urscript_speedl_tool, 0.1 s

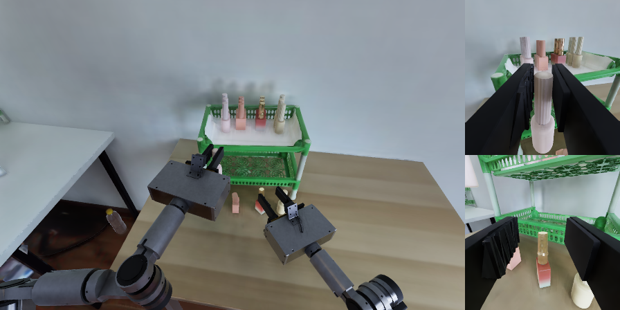R 103 497 376, -44 4 90, 90 2 44, 48. L -45 359 404, 35 2 94, 94 1 -35, 17. Base. Head 0 42. Camera 613, 0 67 74, 100 1 0

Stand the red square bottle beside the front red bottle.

speedl(in_tool([-0.037, 0.007, 0.050, -0.07, 0.00, 0.00]), a=5) # right
rq_move(86) # right
speedl(in_tool([0.000, 0.000, 0.000, 0.00, 0.00, 0.00]), a=5) # left
rq_move(207) # left
set_base([0.000, 0.000, 0.00])
set_head([0.00, 0.00])
